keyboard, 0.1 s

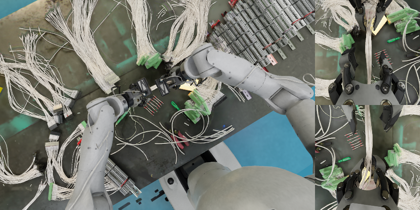R 29 761 172, -56 81 -14, -43 -14 89, 19. L -46 759 139, 65 61 46, 46 18 -87, 61. Camera 921, 0 100 9, 100 0 0

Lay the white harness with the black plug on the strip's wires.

R> x19 L> d1 s1 x40
